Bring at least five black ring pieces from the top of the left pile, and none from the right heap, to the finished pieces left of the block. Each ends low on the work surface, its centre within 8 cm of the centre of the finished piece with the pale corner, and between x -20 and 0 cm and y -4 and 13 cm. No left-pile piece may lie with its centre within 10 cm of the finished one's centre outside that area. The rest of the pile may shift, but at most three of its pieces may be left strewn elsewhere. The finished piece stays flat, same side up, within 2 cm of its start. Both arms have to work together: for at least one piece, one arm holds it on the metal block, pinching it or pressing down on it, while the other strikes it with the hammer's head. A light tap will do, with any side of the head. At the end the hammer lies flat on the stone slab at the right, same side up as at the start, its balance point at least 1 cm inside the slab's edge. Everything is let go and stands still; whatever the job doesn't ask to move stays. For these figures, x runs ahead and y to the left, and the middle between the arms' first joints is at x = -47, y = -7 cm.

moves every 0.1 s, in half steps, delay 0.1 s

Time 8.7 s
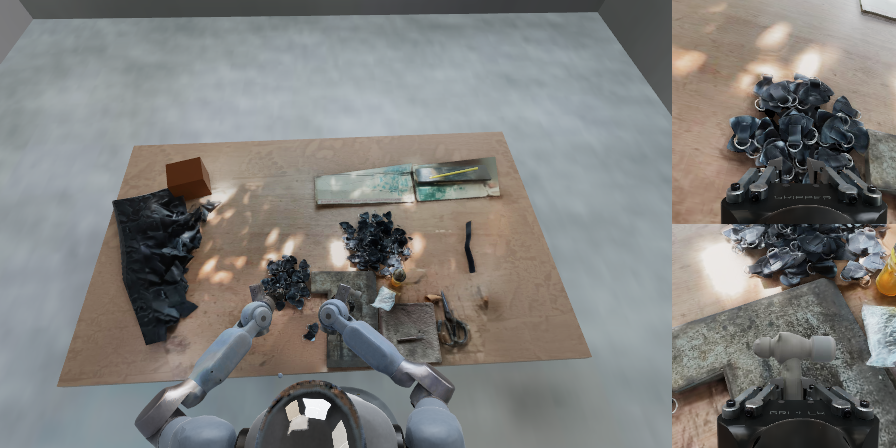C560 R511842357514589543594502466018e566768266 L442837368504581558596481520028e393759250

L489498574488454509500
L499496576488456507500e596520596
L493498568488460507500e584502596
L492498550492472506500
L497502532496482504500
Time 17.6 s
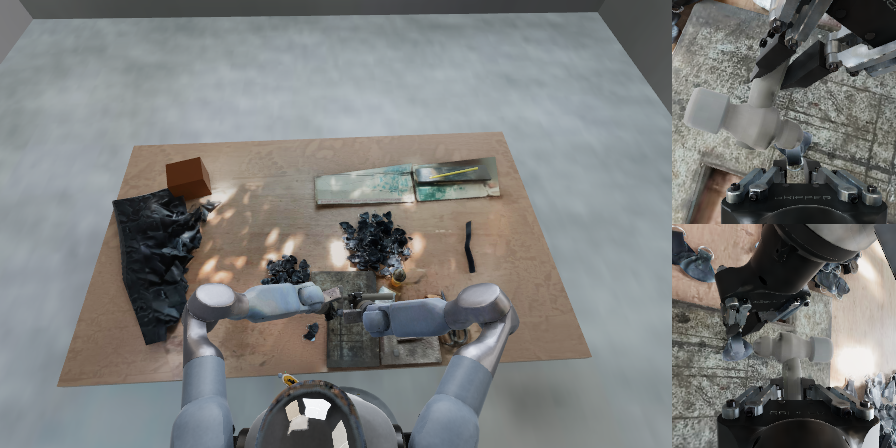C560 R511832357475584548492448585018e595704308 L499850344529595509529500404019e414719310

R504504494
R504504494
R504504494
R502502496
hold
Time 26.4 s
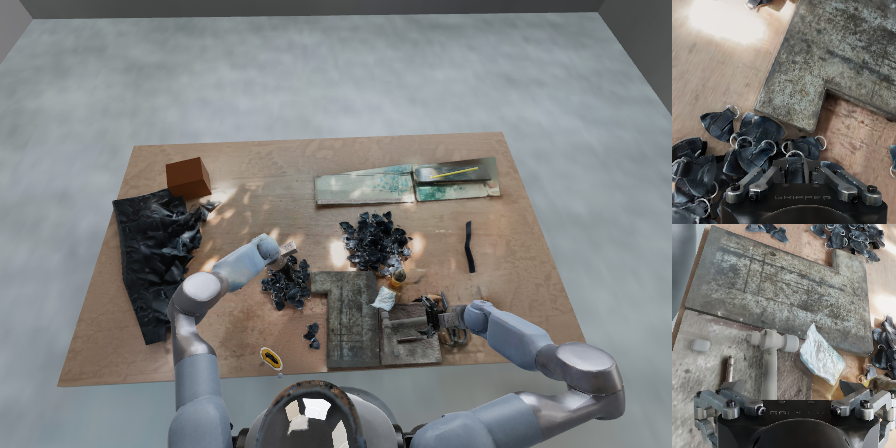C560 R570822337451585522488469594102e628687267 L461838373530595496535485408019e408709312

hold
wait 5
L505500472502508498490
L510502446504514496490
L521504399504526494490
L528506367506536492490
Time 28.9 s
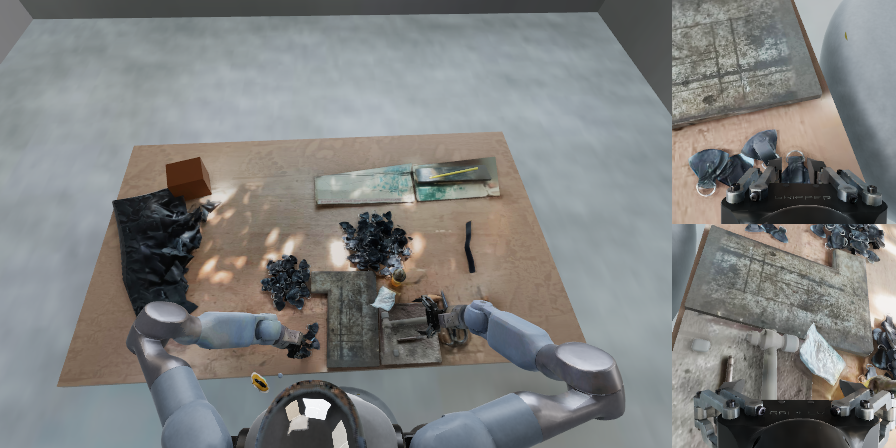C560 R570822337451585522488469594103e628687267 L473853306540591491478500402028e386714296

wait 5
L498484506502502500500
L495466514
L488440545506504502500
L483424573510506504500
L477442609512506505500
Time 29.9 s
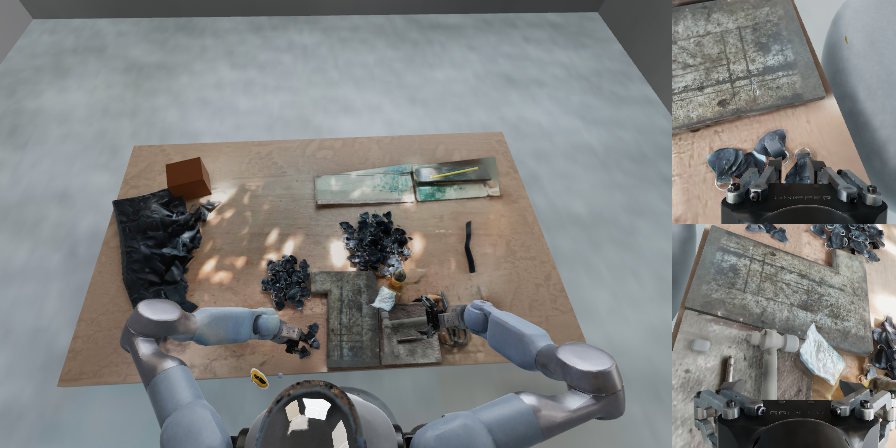C560 R570822337451585522488469594103e628687267 L471842313539592492474503403028e386709297

L472468627510506504500e509484512
L466490639512504507500e517502515
L467496643512502505500
L466498637510504504500
L461498642510504506500
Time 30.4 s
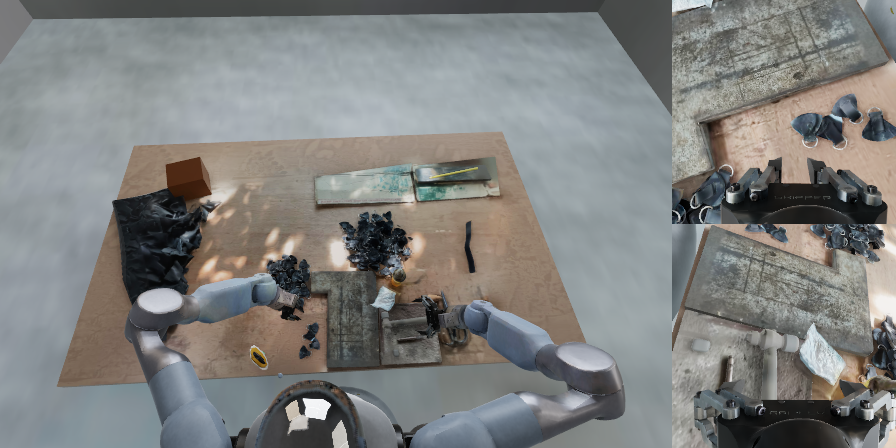C560 R570822337451585522488469594103e628687267 L464839344535594497468509406028e391706302

L461496642512504507500
L462496640512504505500e549530522
L464498621508502504500e547536518
L469500603508500504500
L479500573506500502500
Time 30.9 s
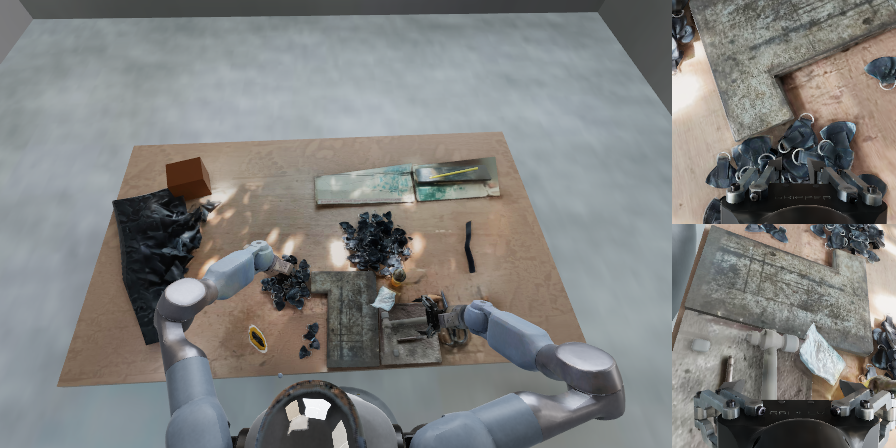C560 R570822337451585522488469594103e628687267 L457838375532595502463515408028e402711308

L482500549
L487500523
L496500510
hold
hold
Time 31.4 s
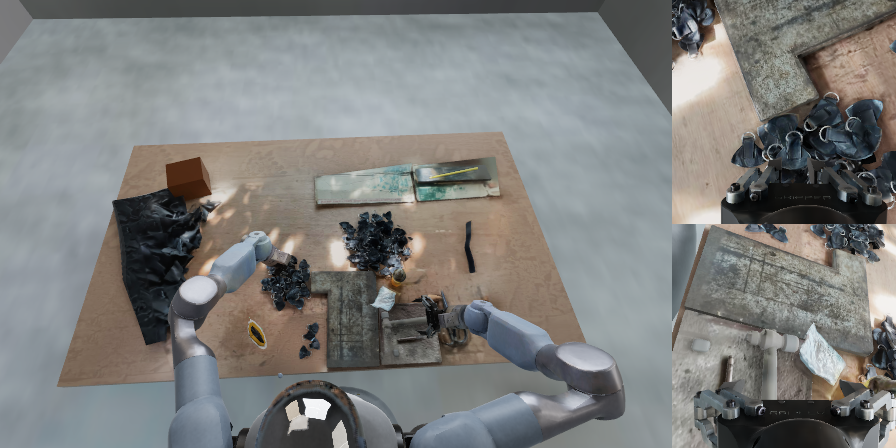C560 R570822337451585522488469594103e628687267 L455838382531595504463516408028e408714310

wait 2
L514514497
L528528493
L530540491
L522544497
L510534500
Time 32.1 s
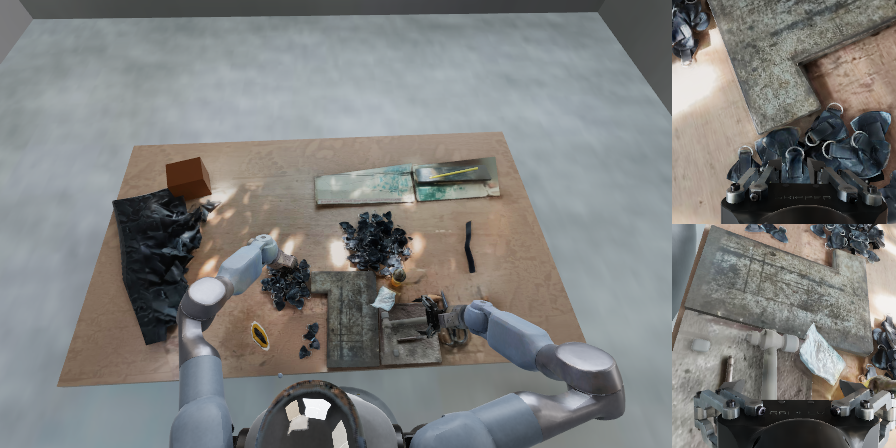C560 R570822337451585522488469594103e628687267 L460845380531595503463515408028e412718311

L504524502
L498512504502500502495
L498506504502500502495
L498502502500500502473
L498502500500500500475
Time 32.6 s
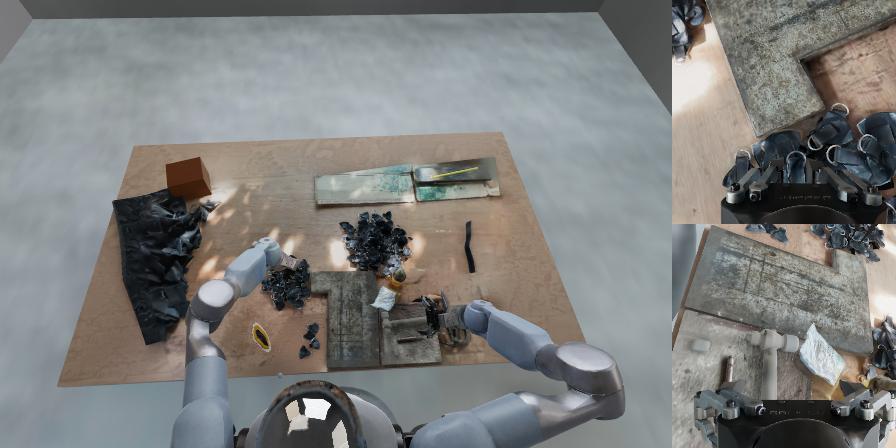C560 R570822337451585522488469594103e628687267 L461848381531595504463516408020e415720311

L496494500500500500481
L496486500500500500481
L500464500500500500481
L502448500e460472496
L504450502e466476494
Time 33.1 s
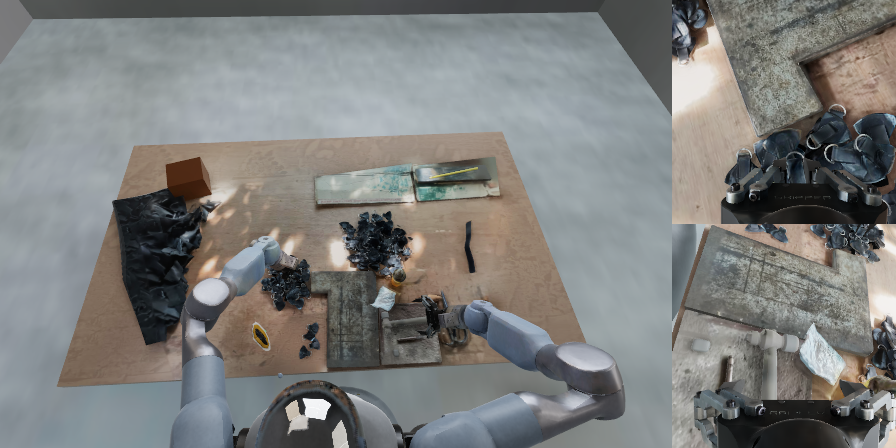C560 R570822337451585522488469594103e628687267 L460843380530595504463515408020e413718311

L510460502
L506480500
L502492500
hold
hold
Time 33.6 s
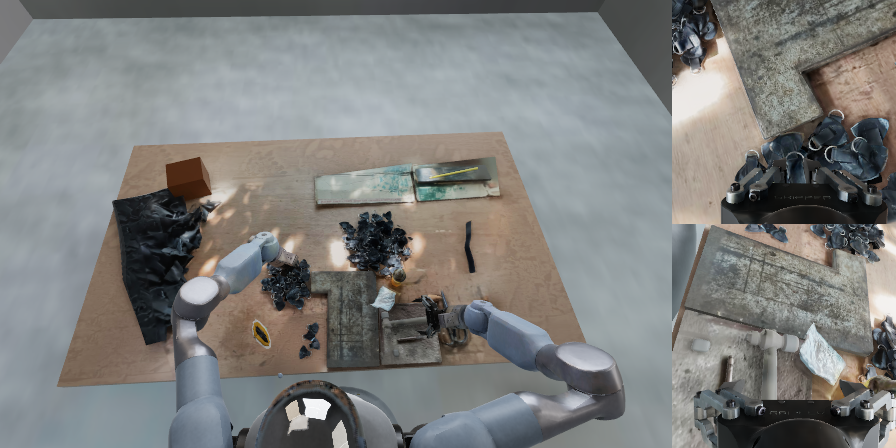C560 R570822337451585522488469594103e628687267 L461838380531595504463516408020e407714310

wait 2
L501500474498498502490
L502502446496496502490
L509506400492494502490
L512508366488490501490
L517508347484490499490
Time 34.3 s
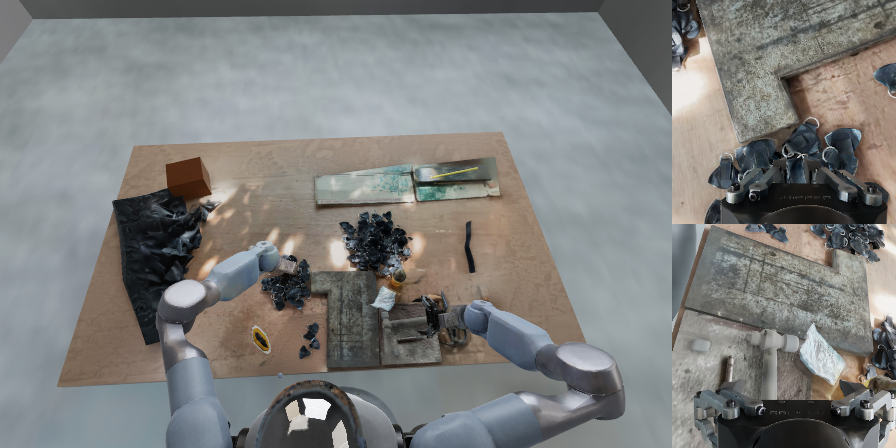C560 R570822337451585522488469594103e628687267 L460839364529596502470510405020e398713305

L519506347486492499490e434510451
L516520359488492501490e448526452
L522534367486492499490
L516548405492496498490
L507558436
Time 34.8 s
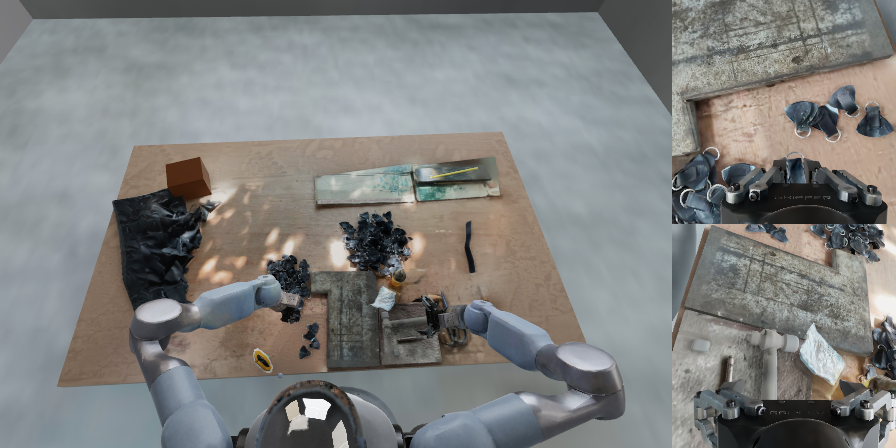C560 R570822337451585522488469594103e628687267 L464845332528596495478501402020e387716296

L500552460
L499538474
L500520494500502500514
L498510498500502502510
L498506498500500502508
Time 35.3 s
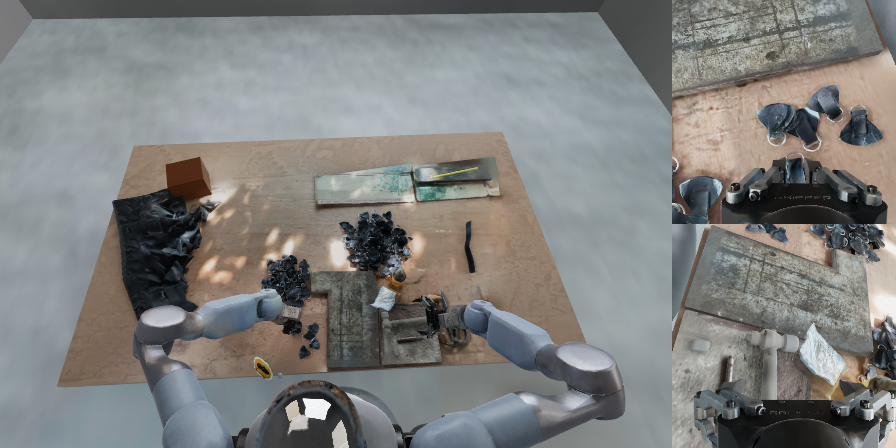C560 R570822337451585522488469594103e628687267 L464852327528596494478501403028e387720294

L498504498e498508494
L498504498
hold
hold
hold
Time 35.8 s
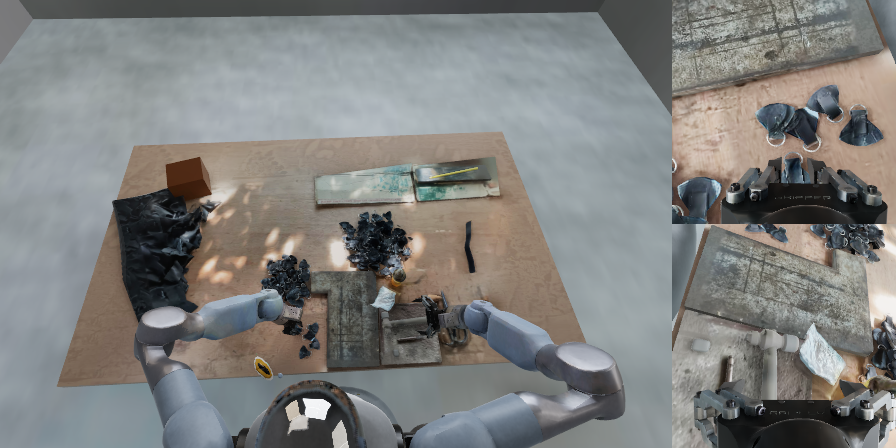C560 R570822337451585522488469594103e628687267 L464853327528596494478500403029e386720294

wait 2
L496482504
L494466508500502502500
L480438535502506504500
L469420555504508506500
L448442590506506508500
L435474603504508508500
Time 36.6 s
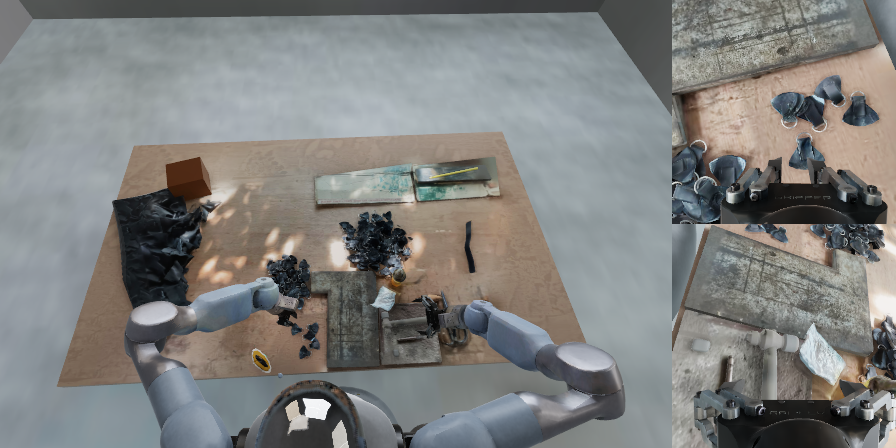C560 R570822337451585522488469594103e628687267 L457840337523597494473500404029e386714296

L423496611504506510500
L419500612506504510500e529508521
L432500595504504508500e529516517
L446500580502502506500
L463502556
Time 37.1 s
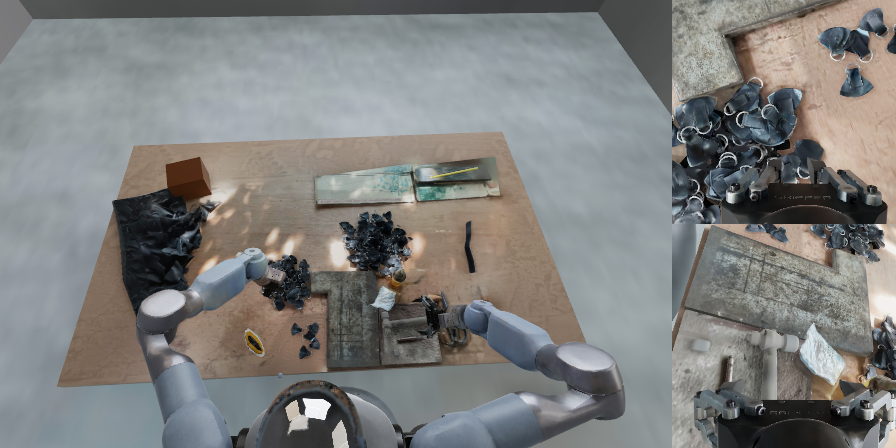C560 R570822337451585522488469594103e628687267 L440839361516599494467500406029e391712301

L472500539502500504500
L485500517
L500500506
hold
hold
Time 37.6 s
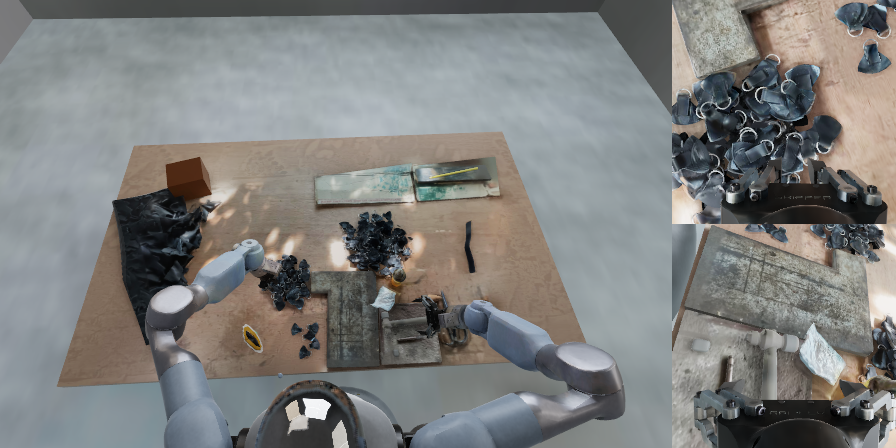C560 R570822337451585522488469594103e628687267 L437839366514599495468500405029e396714304

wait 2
L508506496494502502500
L514514497488504503500
L516524497488504505500
L510532496488502505500
L506534494492502504500
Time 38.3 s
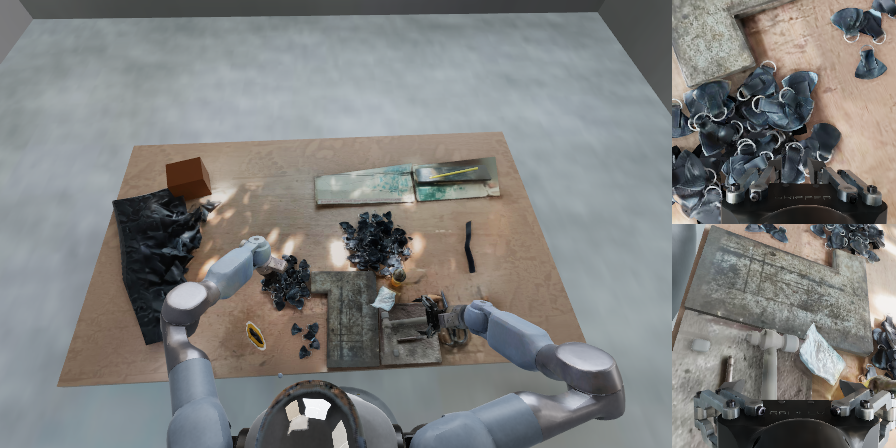C560 R570822337451585522488469594103e628687267 L440843365511598486464491407029e403717307

L500534496
L494526496
L496518496
L500510498
L500506498
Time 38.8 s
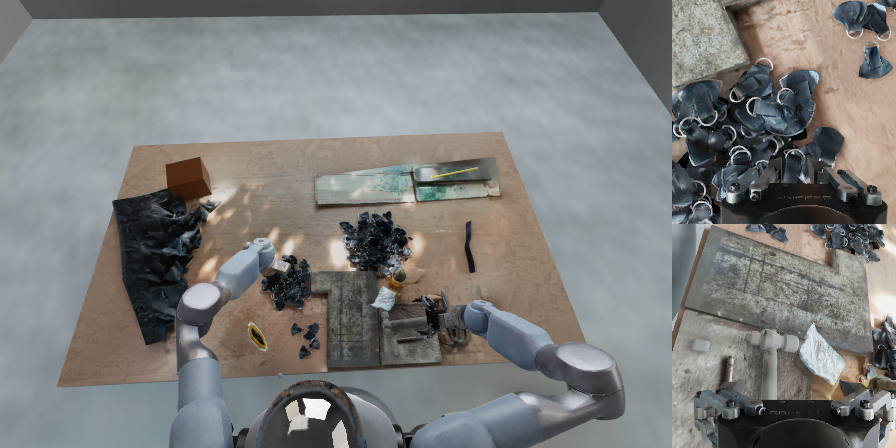C560 R570822337451585522488469594103e628687267 L440849364510598485464489407029e409721308

L498504500500500500471
L496504502500500500471
L498494500500500500479
L498484500500498500479
L500462500500500500479
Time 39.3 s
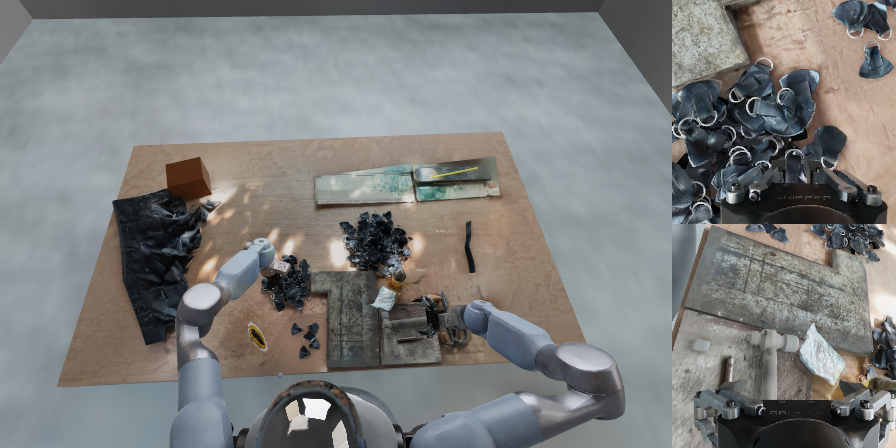C560 R570822337451585522488469594103e628687267 L440848364510598485464489407022e408720308

L502444500
L506448502
L508460500
L508478498
L504490500e492502494
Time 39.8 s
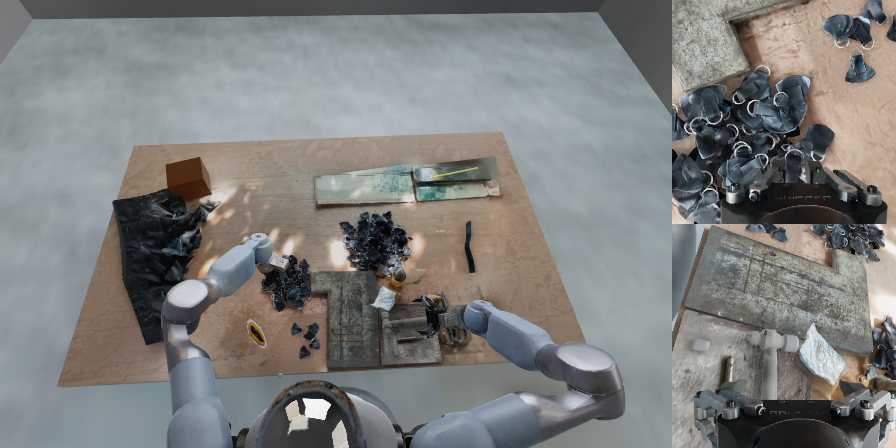C560 R570822337451585522488469594103e628687267 L440838364510598485464489407022e403714307

Le494506494
L504500498
hold
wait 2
L513502477502492494490
L524504453502486490490
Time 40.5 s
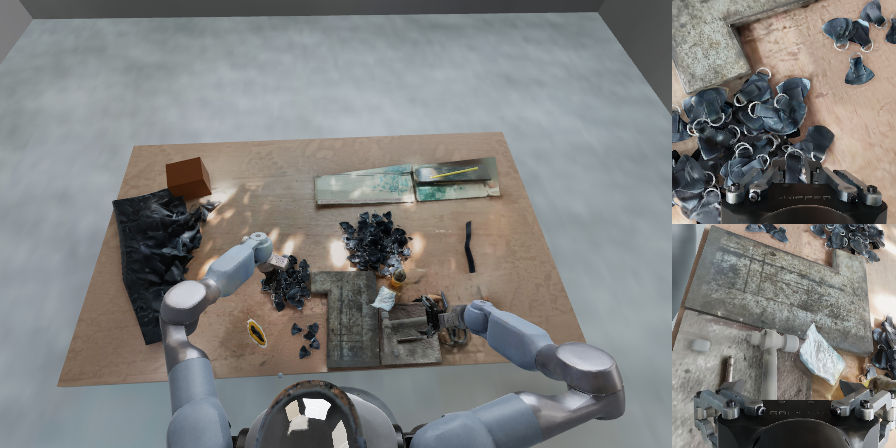C560 R570822337451585522488469594103e628687267 L441837363512598487467491406022e398715304

L544506408501478482490
L566506381503472476490
L568506361503472474490
L575504357503472474490
L570518369501472476490e440544401
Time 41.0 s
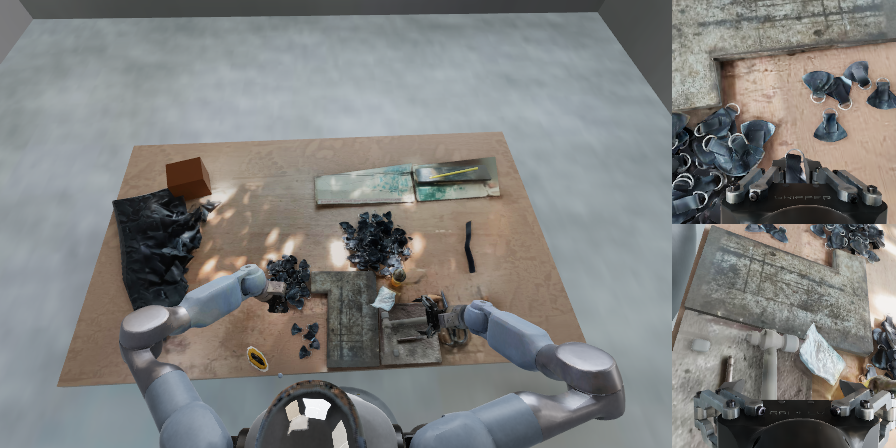C560 R570822337451585522488469594103e628687267 L454839337532595497493500400021e380718288

L564532379501474476490e458552406
L546548410501486486490
L527560435
L517546471
L505538480
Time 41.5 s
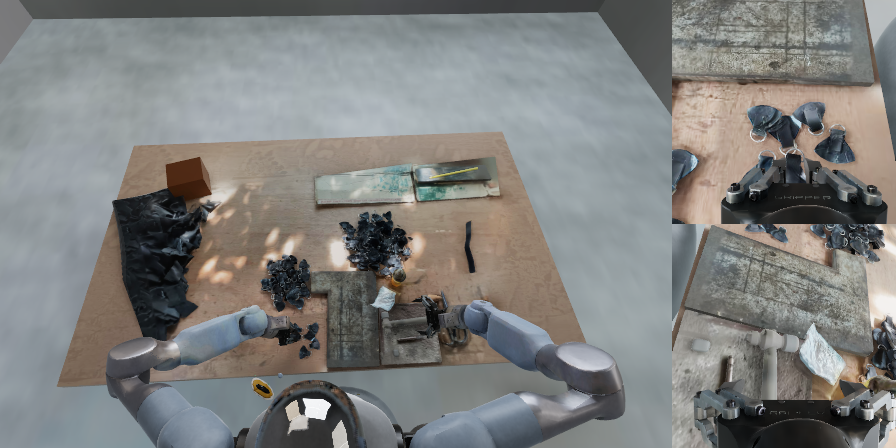C560 R570822337451585522488469594103e628687267 L464850317542591502504500400021e374726274

L498520494500500500514
L500510496500500500509
L498506500500500500507
L498504500
hold
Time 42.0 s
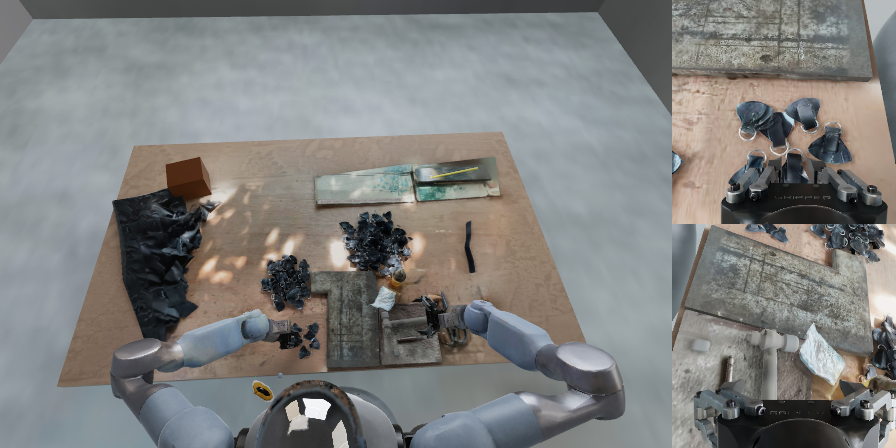C560 R570822337451585522488469594103e628687267 L464853317542591502504501400029e375728274

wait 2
L500482506500498502500
L497464514500496502500
L496434552504488504500
L490418586506482508500
L492436622508482508500
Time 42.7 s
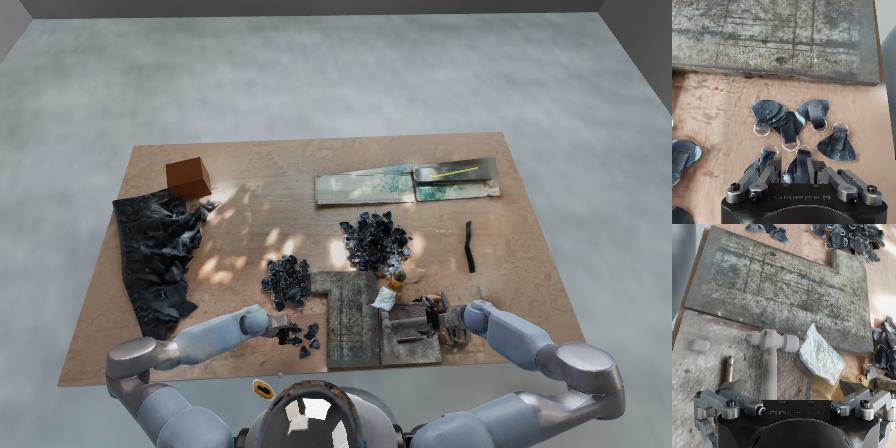C560 R570822337451585522488469594103e628687267 L462843325537593505512501401029e375725277

L488468640506482508500
L479488647506482508500
L473494651506480508500
L471496649506480510500
L473494649506480510500
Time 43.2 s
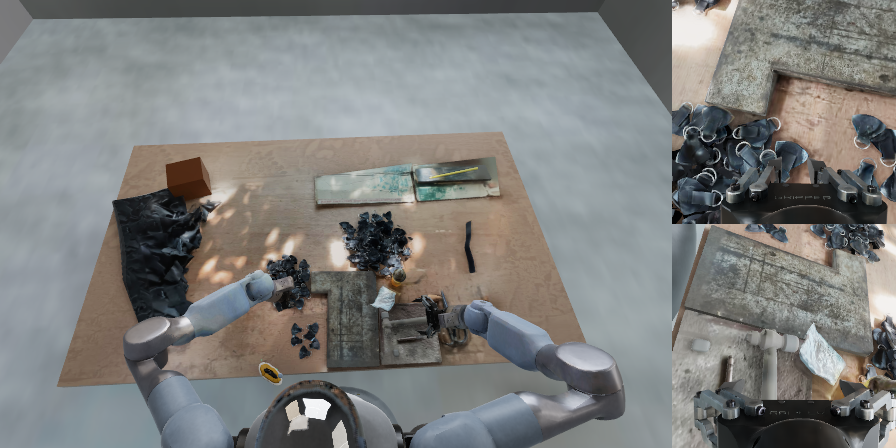C560 R570822337451585522488469594103e628687267 L459839360528595514526506404029e385725289

L476494631504482508500
L475494613504484506500
L480496579504488506500
L485496555502492504500
L493498528
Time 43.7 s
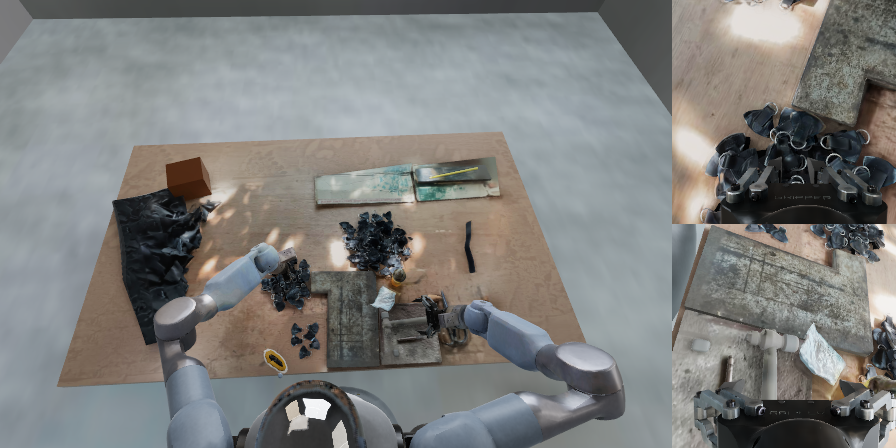C560 R570822337451585522488469594103e628687267 L455838383522596519536510407029e397725299

L493496514
L496498504
hold
hold
L510512506500490500500
L522524511498482498500
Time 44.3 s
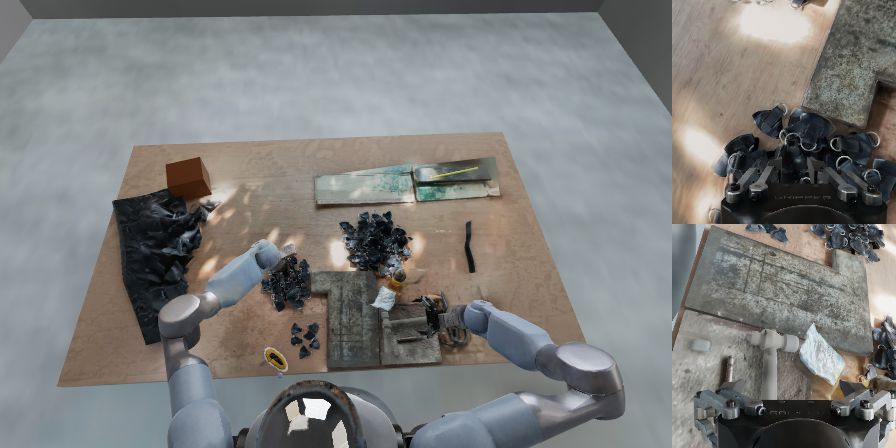C560 R570822337451585522488469594103e628687267 L454839386520596520540511409029e401726301

L528538507496488498500
L518544511498494500500
L506534508
L500524504
L498512504
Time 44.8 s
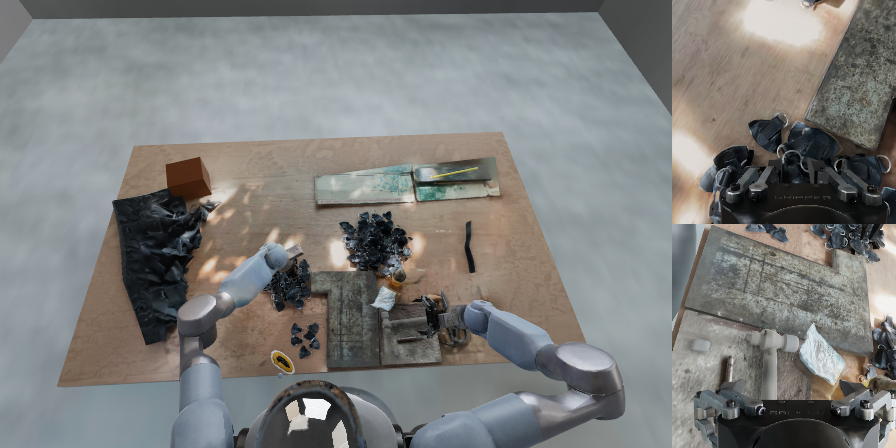C560 R570822337451585522488469594103e628687267 L459847388520596520545509411029e408731303

L500508502
L500504500500500500471e502490506
L498502498500500500471e498488506
L496492500500500502480
L500484500500500500480
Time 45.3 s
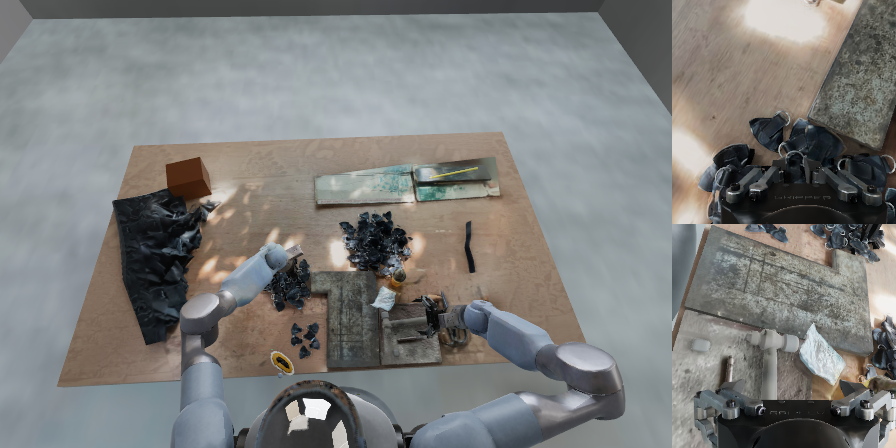C560 R570822337451585522488469594103e628687267 L459848388520596519545509411021e409729303

L504464502500500498480
L502450502
L506452504
L508462500
L506480498e492476508
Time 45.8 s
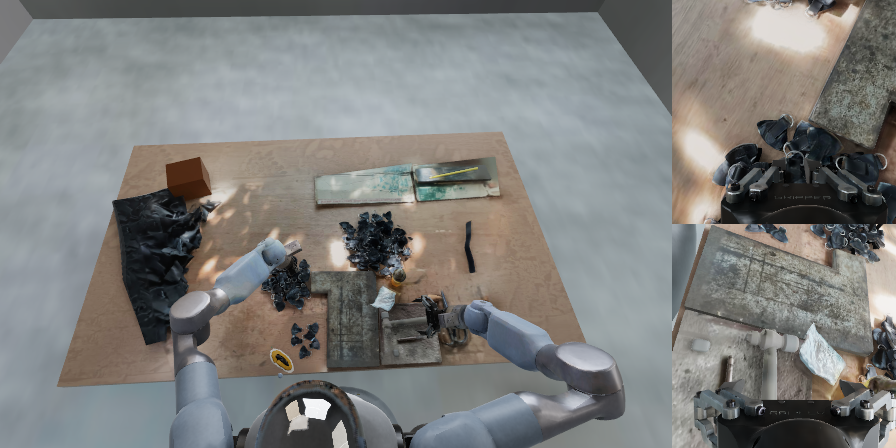C560 R570822337451585522488469594103e628687267 L459838388520596520545509411021e405726303

L504492500e498482508
L496500500
hold
hold
hold
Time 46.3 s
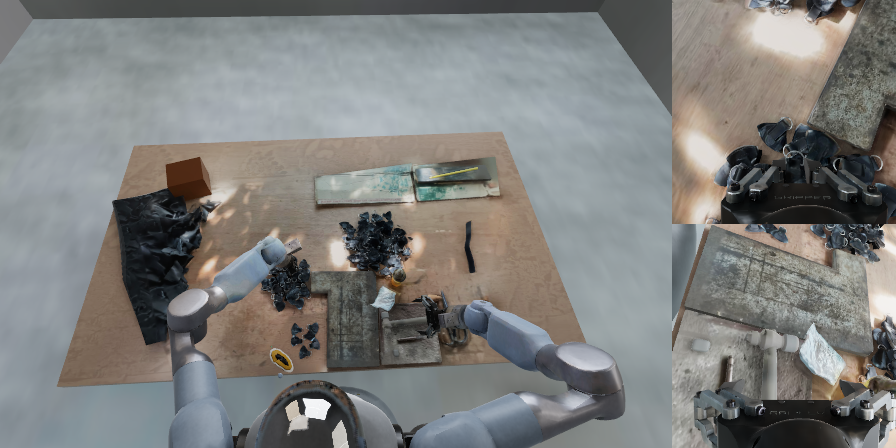C560 R570822337451585522488469594103e628687267 L459837388520596520545508411021e404724304

hold
hold
hold
L507502476
L514504453498498498490
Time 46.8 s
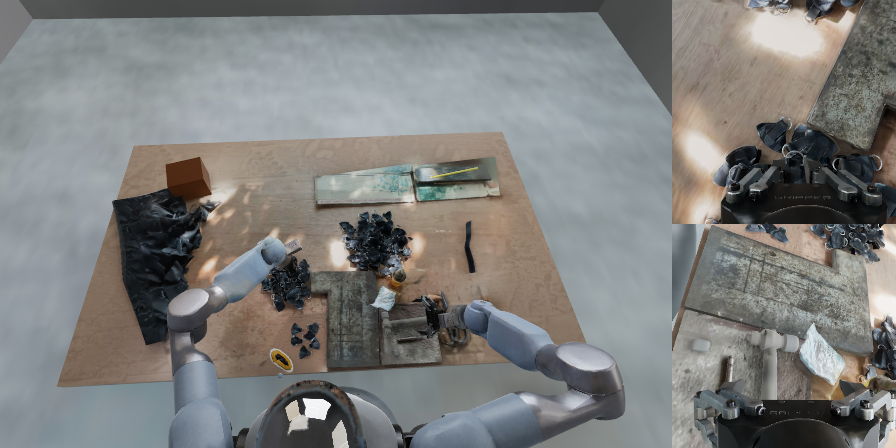C560 R570822337451585522488469594103e628687267 L459837387520596520545509411021e402723303

L528508407494494496490
L538506380494494496490
L544508360492498494490
L538508360494498496490
L532522371494496496490e471492481
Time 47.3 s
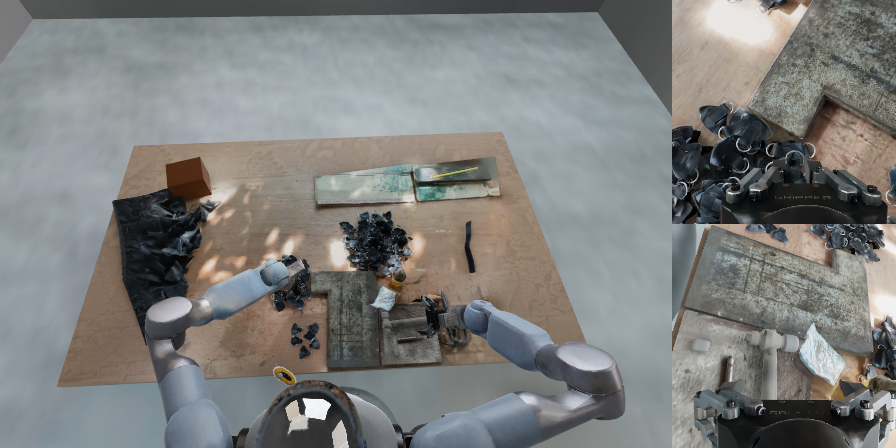C560 R570822337451585522488469594103e628687267 L467839360523596518553504415021e392721298

L533534381492498496490e485510481
L524548415
L515558443
L508548466
L501534482e519494519
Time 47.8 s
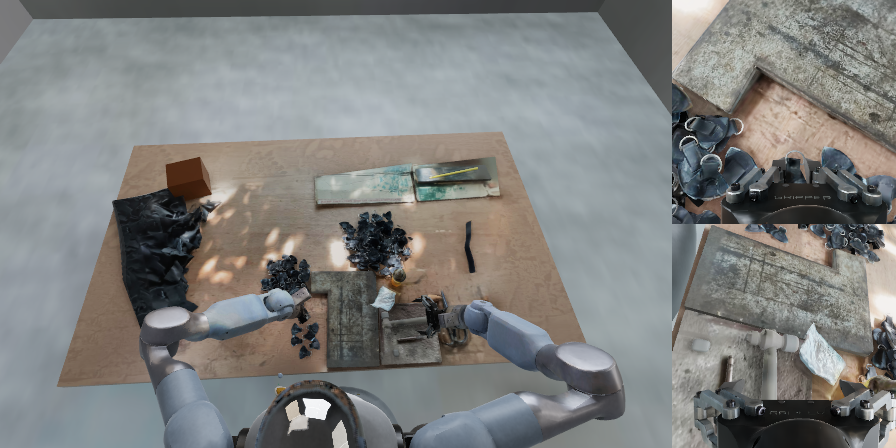C560 R570822337451585522488469594103e628687267 L472850340525596515553499415021e389723295

L498518496500500502514e519478529
L492508504502502504509
L496502504502500502506
Le504492506
Le504492506
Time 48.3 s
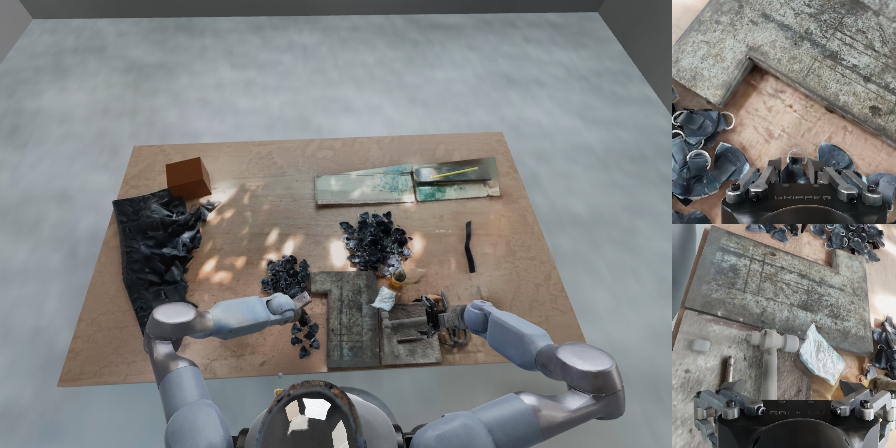C560 R570822337451585522488469594103e628687267 L472852340524596516554500416029e392722297

hold
hold
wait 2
L500486500
L500470500
L482436499500500500540
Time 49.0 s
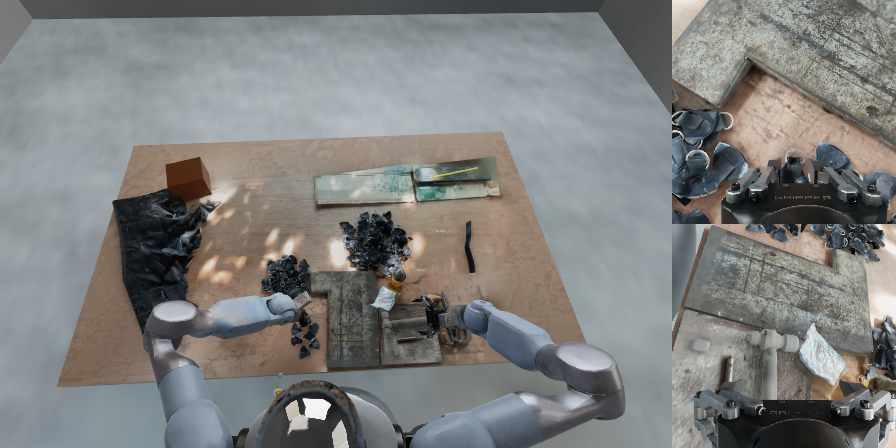C560 R570822337451585522488469594103e628687267 L472850339524596515553500415029e390717297

L468410499500500498540e458418498
L444412497502500498540e448406490
L422424492502502500540
L423444484500502502532
L440454491500500502518
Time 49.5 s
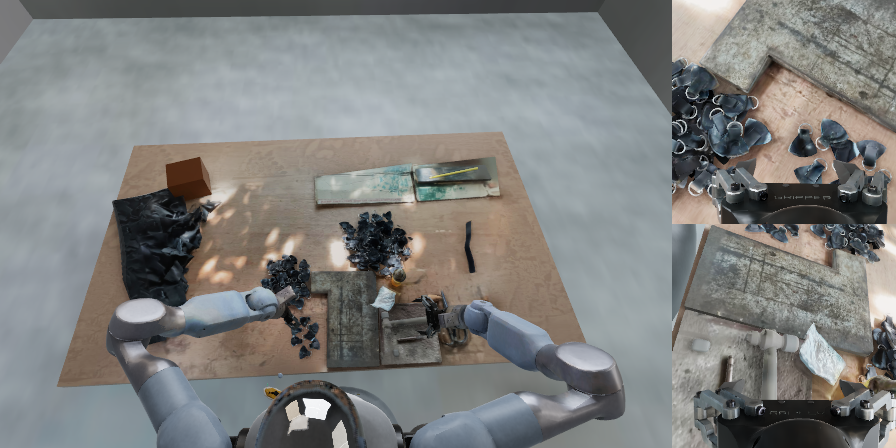C560 R570822337451585522488469594103e628687267 L457831338524596516553501415098e379702293

L462470490500500500506e484450489
L472480495e496452502
L484490497
L496496500
hold
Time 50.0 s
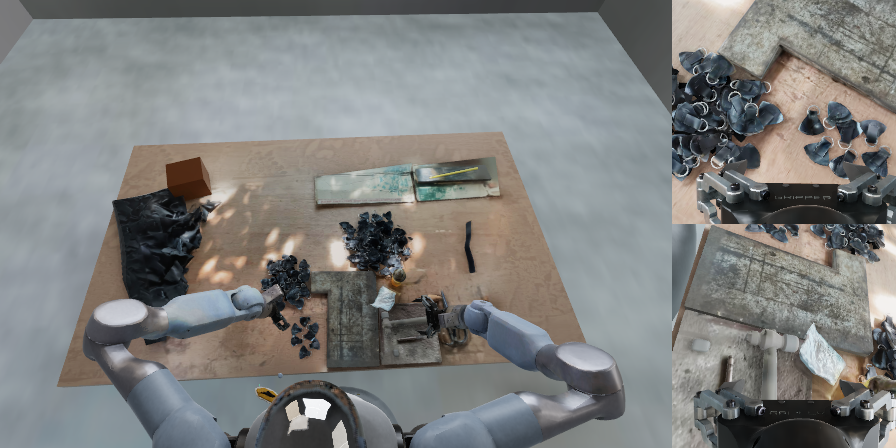C560 R570822337451585522488469594103e628687267 L451826337524596516553501415103e375693290

hold
hold
hold
hold
hold
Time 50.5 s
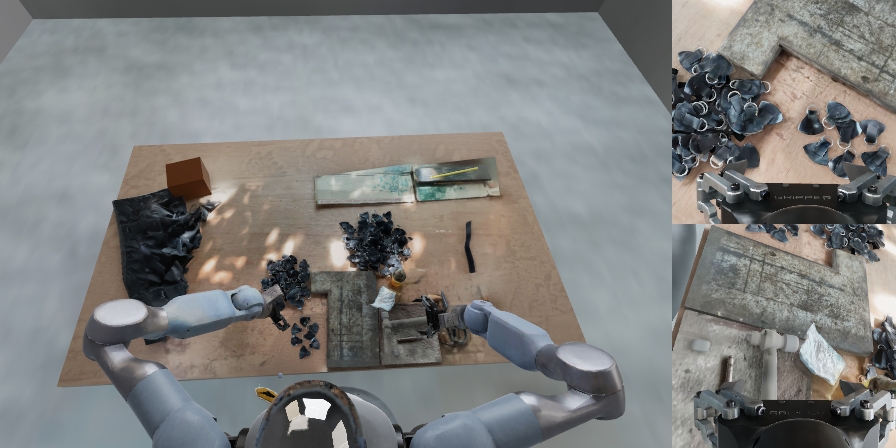C560 R570822337451585522488469594103e628687267 L451826337524596516553501415103e375693290

hold
hold
hold
hold
hold
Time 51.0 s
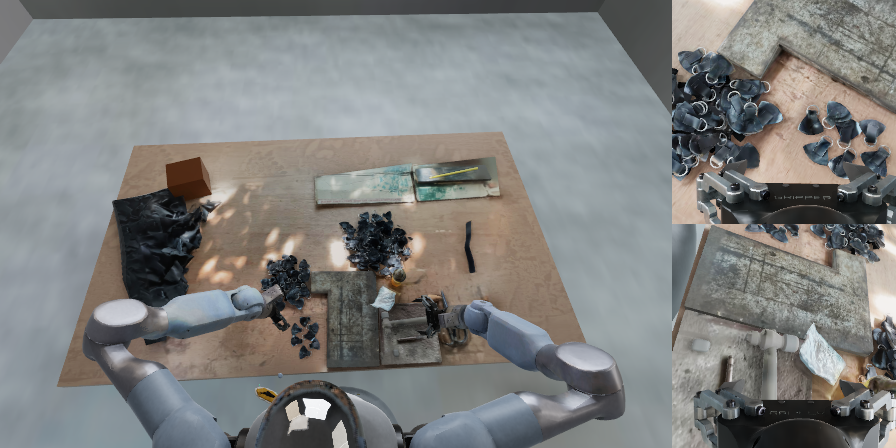C560 R570822337451585522488469594103e628687267 L451826337524596516553501415103e375693290

hold
hold
hold
hold
hold
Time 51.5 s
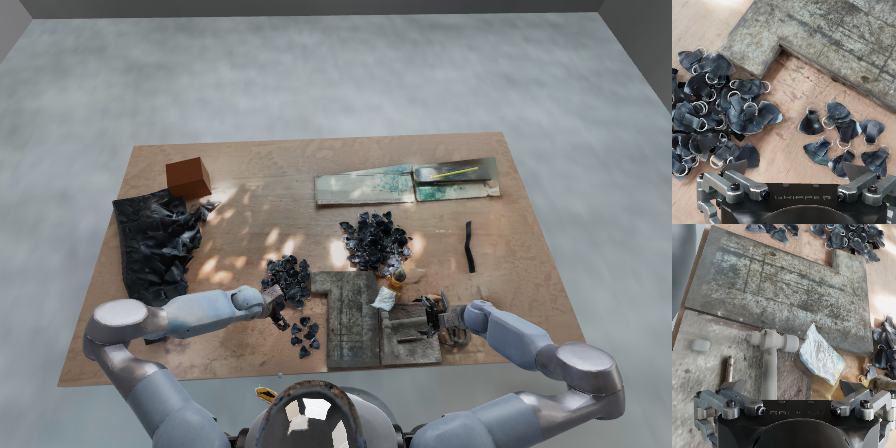C560 R570822337451585522488469594103e628687267 L451826337524596516553501415103e375693290

done
